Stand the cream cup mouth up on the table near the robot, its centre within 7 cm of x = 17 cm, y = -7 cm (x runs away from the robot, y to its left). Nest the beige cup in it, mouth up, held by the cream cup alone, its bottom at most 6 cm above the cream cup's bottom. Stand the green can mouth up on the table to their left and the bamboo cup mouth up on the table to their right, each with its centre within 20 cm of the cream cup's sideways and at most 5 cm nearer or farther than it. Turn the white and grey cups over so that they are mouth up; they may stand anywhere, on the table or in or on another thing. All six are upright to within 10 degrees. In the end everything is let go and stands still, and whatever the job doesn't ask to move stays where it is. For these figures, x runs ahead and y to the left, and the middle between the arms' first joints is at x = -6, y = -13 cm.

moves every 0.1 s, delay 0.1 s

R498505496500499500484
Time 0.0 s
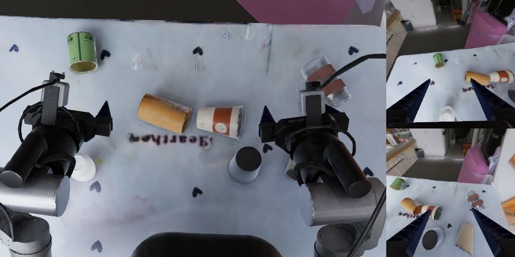C573 R551721333488556582599501515104e560718225 L442723337512558581599501485103e429719230

R497511493501498500484
R491523481503493501491e522498456
R486532471505488502500e533492438
R483540457505486501500
R480541449505485502500
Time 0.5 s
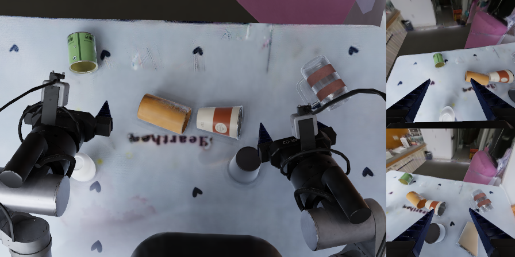C573 R545732323474549583595500530089e568714206 L442723337512558581599501485103e429719230

R478542448504486502500e530468438
R480542452504487502500e535465456
R483535472502491501500
R493529491
R495513500
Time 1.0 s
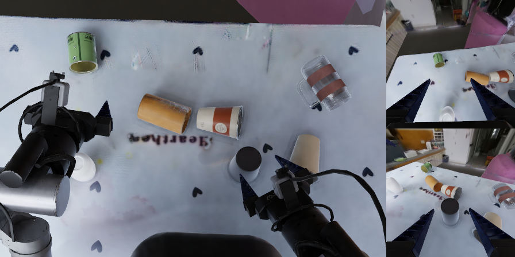C573 R536748306458543580589499547089e577704185 L442723337512558581599501485103e429719230

R498505500e505499502
Re505498502
hold
hold
hold
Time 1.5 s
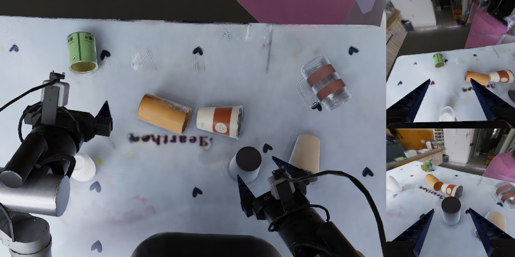C573 R535750306458543580588499547089e578705187 L442723337512558581599501485103e429719230

R498505503
R497510506
R494521511
R492530514
R491533513
R492530512
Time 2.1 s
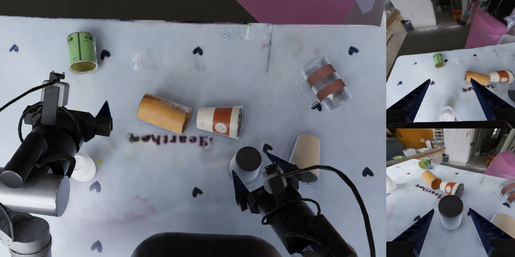C573 R532759311458542580588499547089e577708192 L442723337512558581599501485103e429719230

R494524510
R495520508
R496513505
R497508503
R499503502500500501460
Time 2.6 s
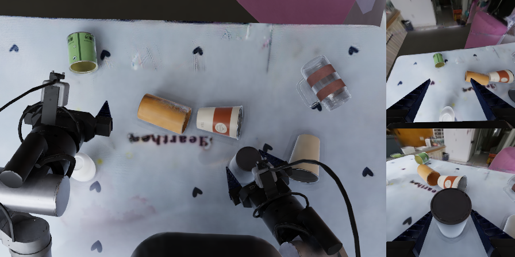C573 R530769315458543580588499547089e576711199 L442723337512558581599501485103e429719230

R499501501500500501460
R500501500500499500460
R500500500500500500460
R501500500500500500460
R501501500500500500460
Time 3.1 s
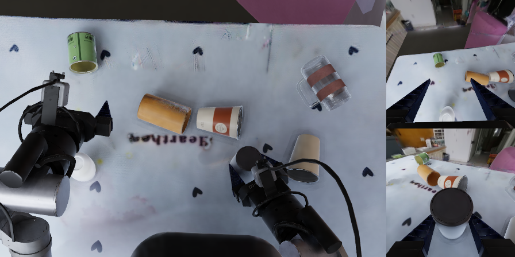C573 R530769315457542580588500547068e577711200 L442723337512558581599501485103e429719230

hold
hold
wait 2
R500498499499499501490
R500495499498498501490
R500487497491492505490
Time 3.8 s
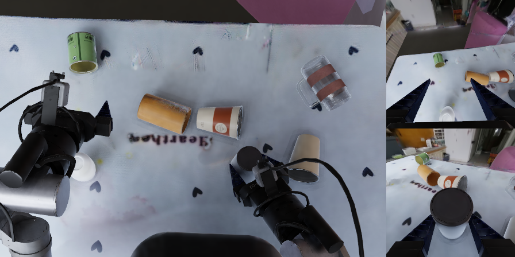C573 R530769315456543579588501548068e580710202 L442723337512558581599501485103e429719230

R501480497485487508490
R508478493483484506490
R510481485480483505490
R514488481479483501490
R517494481479484498490
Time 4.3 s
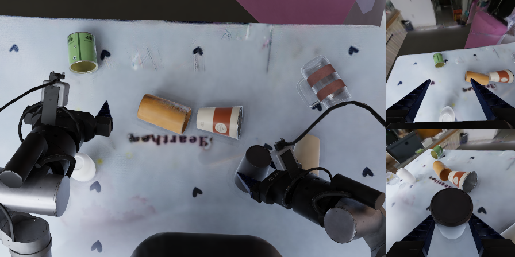C573 R533762307433559545570531564068e601697219 L442723337512558581599501485103e429719230

R518498480478485494490
R518500480478486491490
R517500480479488487490
R518502479480489484490
R518503479482490482490
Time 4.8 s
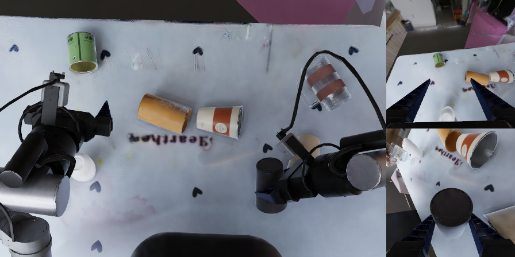C573 R542762296437578505562546563068e606688237 L442723337512558581599501485103e429719230

R518504479482492480490
R517504479484494477490
R516505479486496476490
R516507479489497475490
R516509479490498474490
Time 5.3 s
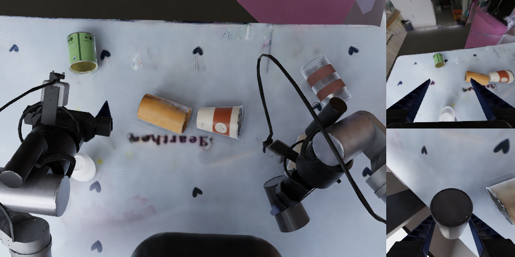C573 R551765284472592473574538556068e600685253 L442723337512558581599501485103e429719230

R514511480491500474490
R513513482492502473490
R511516487494503474490e470503524
R507517491496503476490e466502524
R505514497498502484490
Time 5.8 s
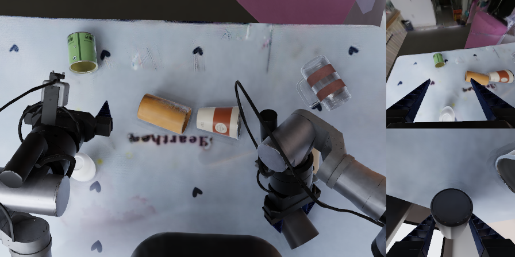C573 R558772275514590458587508548068e587688264 L442723337512558581599501485103e429719230

R502512499499500493490
R502508501
R499506500e498492508
R499503500e500491507
R502500501
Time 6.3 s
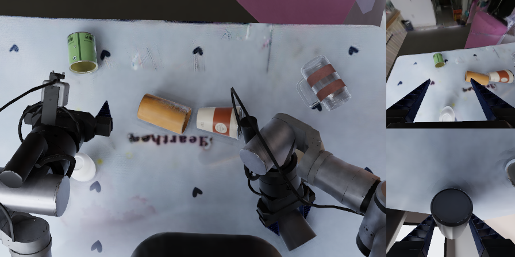C573 R559777274523587457588501548068e580688269 L442723337512558581599501485103e429719230

hold
hold
hold
R500499500500500500536
R500499500500500500536
R500499500500500500531
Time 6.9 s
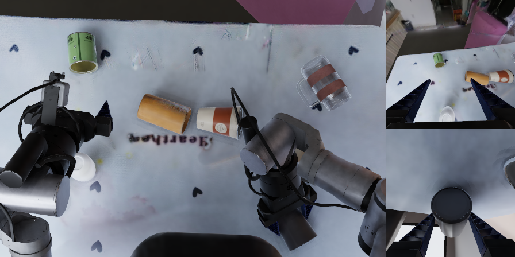C573 R559777274523587457588500548092e581686270 L442723337512558581599501485103e429719230

R499499500500500500511e500491506
R499500501502500501500e503488506
R501501502503499501500
R500501501510500506500
R498501503518500511500
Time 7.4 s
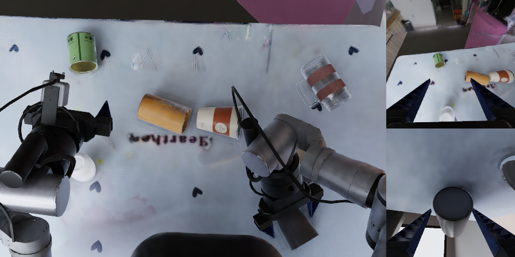C573 R559777276520591464588499547102e586682268 L442723337512558581599501485103e429719230

R498500502521499513500
R494499501522498514500
R495499500523499515500
R495499499522499515500
R495499498522499514500
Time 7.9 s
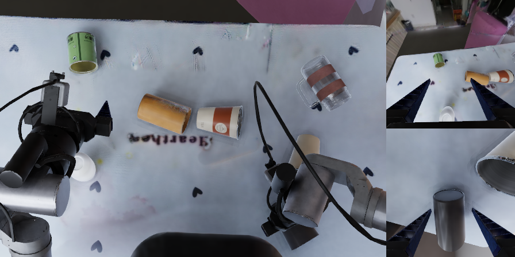C573 R559777279499600506588499547102e606674251 L442723337512558581599501485103e429719230

R495499498522499514500
R496500496521499514500
R497500497521500514500
R497500496521500514500
R498500494521500514500
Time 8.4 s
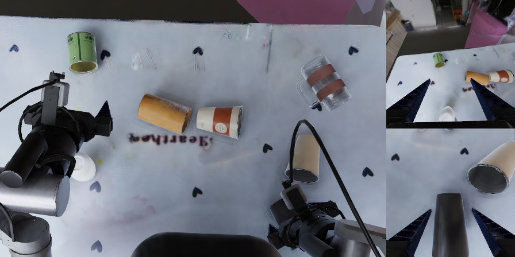C573 R556776282475584547588499548102e615671227 L442723337512558581599501485103e429719230

R501502493520501513500
R500502494519501512500e485526423
R504504492512501506500e484520440
R510505492504502501500
R504501498502501501500
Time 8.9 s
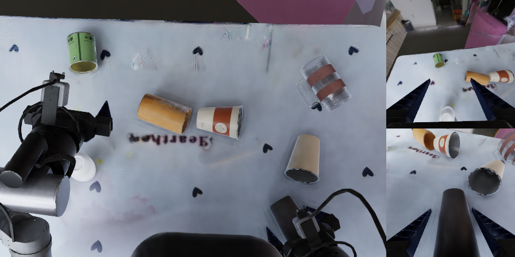C573 R556776280464565567588499548102e612678202 L442723337512558581599501485103e429719230

hold
hold
hold
hold
hold
R500500500500500500460
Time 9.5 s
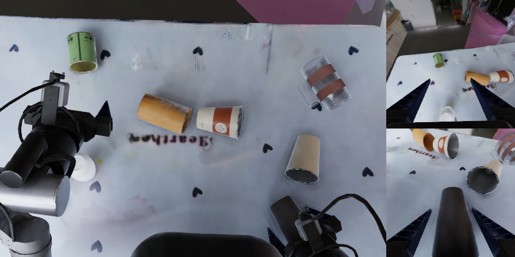C573 R556776280464564568588499547102e611679199 L442723337512558581599501485103e429719230

R500500500500500500460
R500500500500500500460
R500500500500500500460
R500500500500500500460
R500500500500500500460
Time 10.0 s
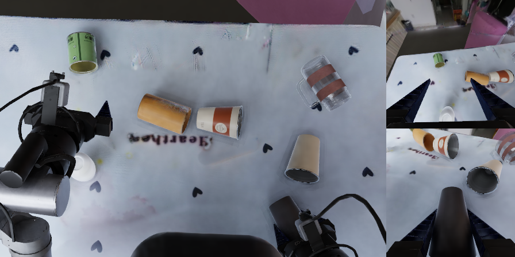C573 R556776280464564568588499547069e611678199 L442723337512558581599501485103e429719230

R500500500500500500460
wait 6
R500496500500501500490
R500492500500502499490
R505483500496509493490
R509476501493515488490
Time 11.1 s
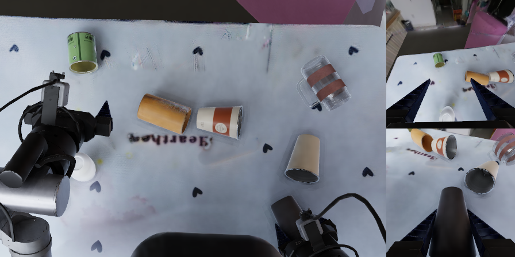C573 R558774280469566569590497543069e612677201 L442723337512558581599501485103e429719230

R514474502490514487490
R523477503487513486490
R532482507485512484490
R532485507484510486490
R536488509482508487490
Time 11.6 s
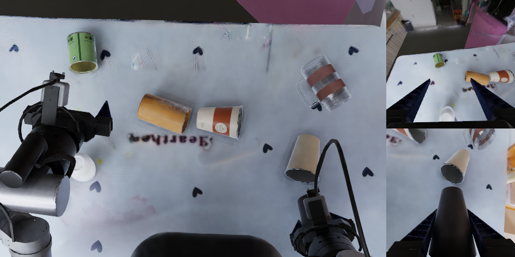C573 R573765279509587549596479520069e616672219 L442723337512558581599501485103e429719230

R538489510481508487490
R540490511480507488490e495501532
R539491508478506490490e493502530
R540490503477506492490
R539489498476506494490
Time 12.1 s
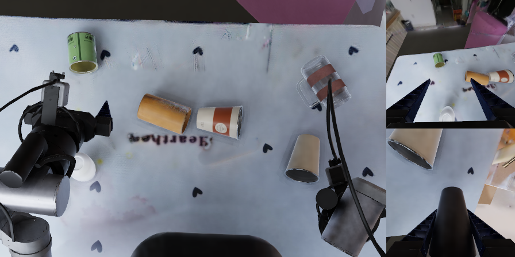C573 R593761279528596508593471521069e614672235 L442723337512558581599501485103e429719230

R527488484476506497490
R514487473475505499490
R502499469475504503490
R496511471475504506490e487509522
R496521479476504508490e482511526
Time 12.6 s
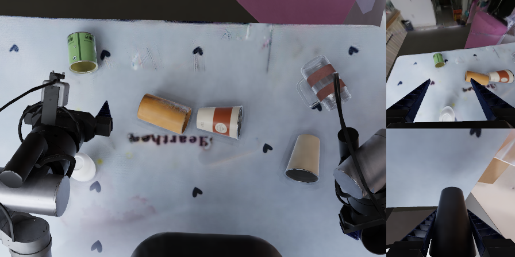C573 R598760265523590462596486525069e610674245 L442723337512558581599501485103e429719230

R500524492479504509490
R501522498488503506490
R502517499495502502490
R501512500
R501507500e497495509
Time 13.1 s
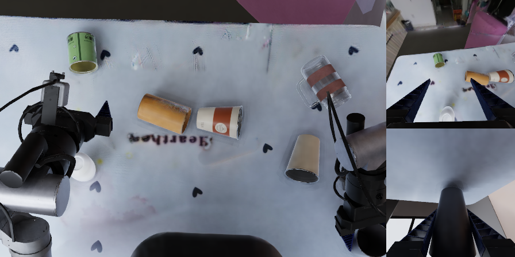C573 R598769263513582445597500524069e603680253 L442723337512558581599501485103e429719230

R501503501e499492508
R503499501
hold
hold
hold
R500499500500500500535
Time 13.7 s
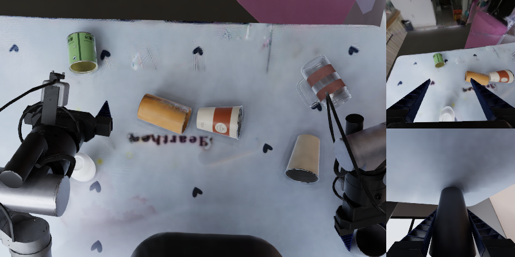C573 R598770263513582445597500524069e602679255 L442723337512558581599501485103e428718230

R500499500500500500535
R500499500500500500529 Le480496499
R500500500500500500509 Le474494499
R499495501501500500500e503488504
R499491502502501500500e506483503
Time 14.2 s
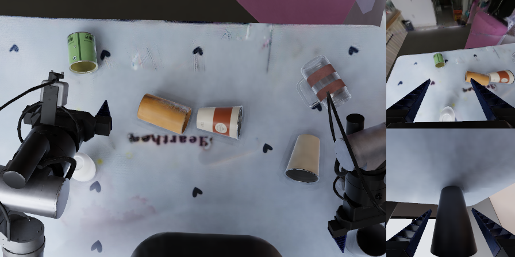C573 R598770263513582445597500523102e603677255 L442723337512558581599501485103e423717230

R500480509511502500500 L500502498499501500500e484495500
R498472513519504501500 L499504496497501501500e479493501
R496466520523504502500 L497509491489503505500
R494465526524503503500 L498512487481505507500
R494467533525504503500 L496513487478506508500
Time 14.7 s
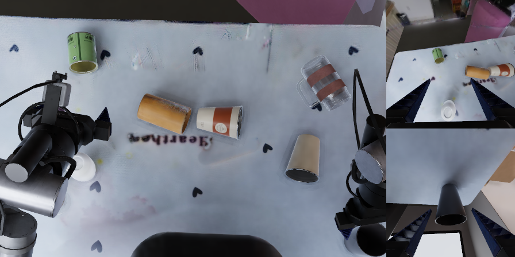C573 R598756272510596473599494514102e614659246 L442727333512570570598504480103e414712237

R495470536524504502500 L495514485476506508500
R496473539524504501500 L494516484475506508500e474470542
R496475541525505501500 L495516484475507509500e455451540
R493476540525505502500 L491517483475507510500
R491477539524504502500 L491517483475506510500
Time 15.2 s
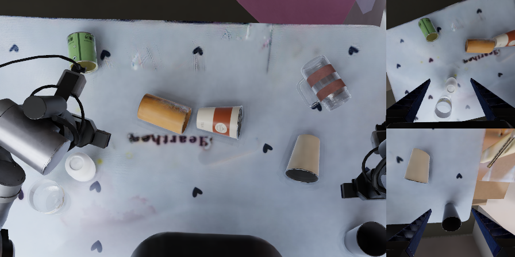C573 R596742293508598518600492500102e618642235 L439736323505595531594506465103e405697258

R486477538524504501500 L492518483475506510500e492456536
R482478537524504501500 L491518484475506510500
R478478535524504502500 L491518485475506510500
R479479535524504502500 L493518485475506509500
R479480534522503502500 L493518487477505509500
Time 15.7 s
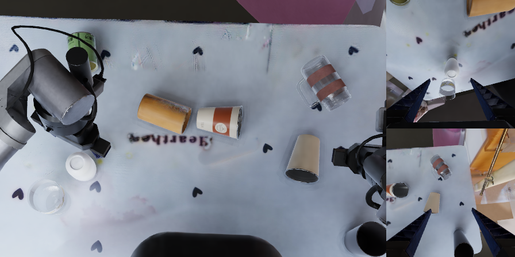C573 R589729315511580559599496487102e618639232 L436745314489599487587503452103e406680275

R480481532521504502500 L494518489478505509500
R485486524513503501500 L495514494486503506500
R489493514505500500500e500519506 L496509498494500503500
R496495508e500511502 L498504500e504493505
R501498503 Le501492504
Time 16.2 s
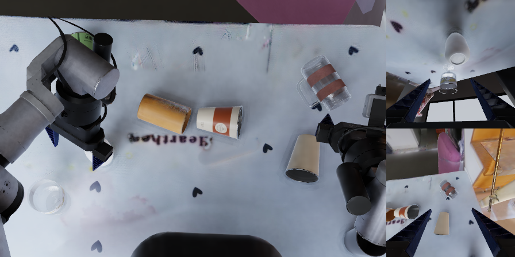C573 R583723325513567573599500483102e618646235 L435752310481592467585499447103e417676283

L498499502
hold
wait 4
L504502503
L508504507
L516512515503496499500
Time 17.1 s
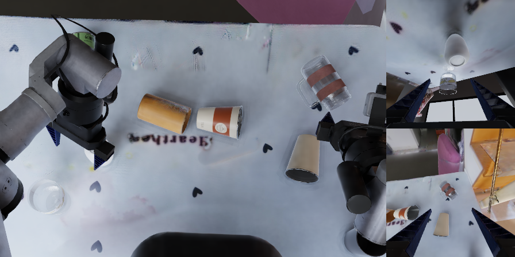C573 R583723326513567573599499483102e618647235 L436752312480592467585500447103e420675284

L522518521505492498500e527498509
L519529516505491498500e524503506
L510537510505491499500
L503537500502495499500
L499532496
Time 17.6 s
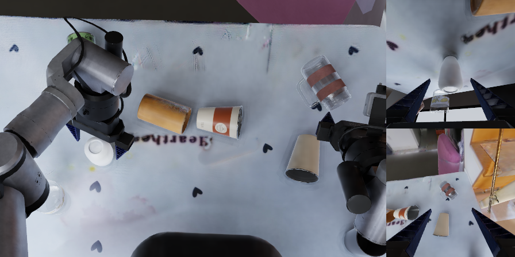C573 R583723326513567573599499483102e618647235 L444767319488595473591500459103e430677286

L498521496
L498513497
L498506499500499500460
L499503498500499500460
L499501499500500500460
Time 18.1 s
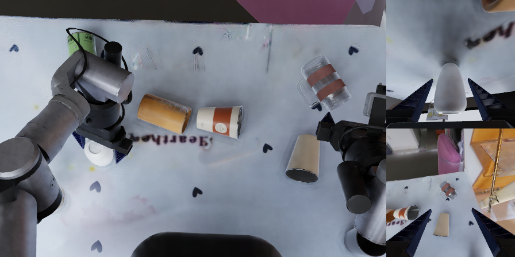C573 R583723326513567573599499483102e618647235 L444773318488595472592500460071e433681285

L500500500500501500460
L501500500500501500460
L500500500500500500460
L500497500501500500460
L501494500502501499490
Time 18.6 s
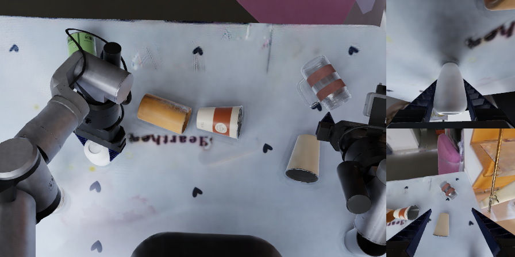C573 R583723326513567573599499483102e618647235 L444773318488595473592500460060e429680284

L501489500507502496490
L503486500511502494490
L507484498515503492490
L514483497517503491490
L520486494519504490490
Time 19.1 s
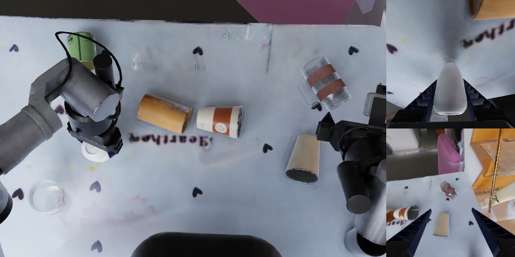C573 R583723326513567573599499483102e618647235 L445767319496599491591500459060e411678279

L526490492520504489490
L528496485520504489490
L528500482521504489490
L526502476520504489490
L523503473519503489490
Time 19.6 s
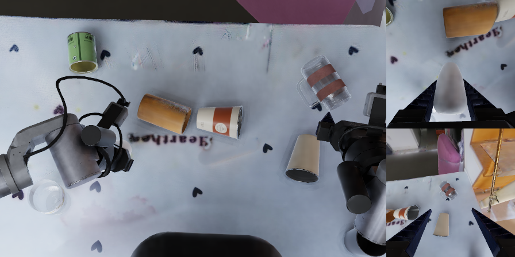C573 R583723326513567573599499483102e618647235 L458763314518593532589498455060e392679262

L520503471518503490490
L519503470518503490490
L516504471517503490490
L514505471515502491490
L513508475515501491490e503524441
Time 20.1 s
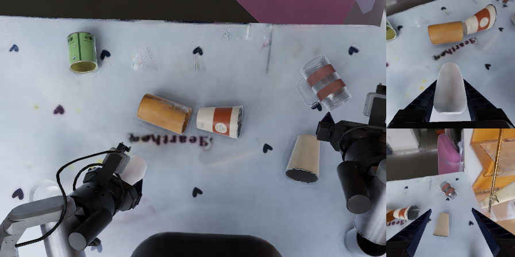C573 R583723326513567573599499483102e618647235 L465764304534574558587499450060e385687241

L513510478515501491490e510524437
L506515482514500493490
L503516485513500493490
L500517489512500494490
L499515494511500495490
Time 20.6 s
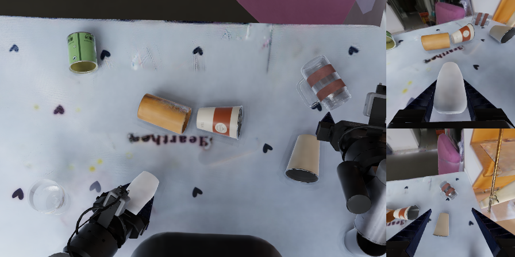C573 R583723326513567573599499483102e618647235 L472768295547548574585499447060e393698211

L495514495505499498490
L490517496501498500490e554512459
L495513500502499499490e563513466
L492511500
L492508500
